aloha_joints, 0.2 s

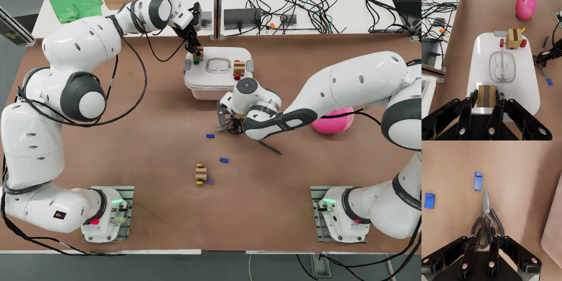R joints 30 29 19 -120 -19 148 -34, 373 -79 31, 0 0 -100, 99 12 0, 25. L joints -18 48 -13 -62 -15 119 72, 696 104 205, -1 -41 -91, -100 3 0, 44. Camera -8 36 932, 32 1 -95, -1 -100 -1
[-0.315, 0.843, -0.220, -1.080, -0.257, 2.081, 1.252, 0.52, 0.526, 0.506, 0.331, -2.093, -0.327, 2.580, -0.595, 0.30]

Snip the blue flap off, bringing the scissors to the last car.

[-0.314, 0.855, -0.225, -1.063, -0.264, 2.075, 1.252, 0.05, 0.526, 0.506, 0.331, -2.093, -0.327, 2.580, -0.595, 0.00]
